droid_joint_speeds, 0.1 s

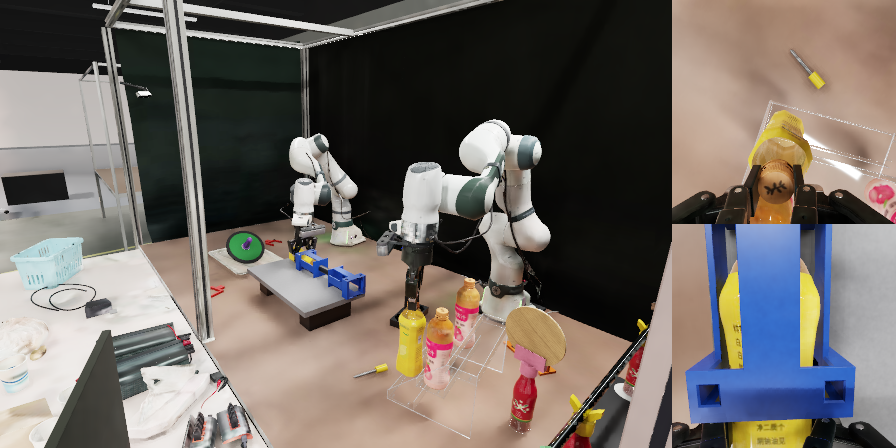R joints -10 36 55 -107 -40 123 -29, 499 -145 136, 4 -5 -100, 100 1 4, 56. L joints -3 12 13 -100 -4 113 67, 616 626 291, 0 -1 -100, -82 -57 1, 30. Camera 1284 1222 755, -56 -78 -28, -82 58 0

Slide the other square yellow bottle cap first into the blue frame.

[0.00, 0.00, 0.00, 0.00, 0.00, 0.00, 0.00, 0.81, 0.00, 0.00, 0.00, 0.00, 0.00, 0.00, 0.00, 1.00]
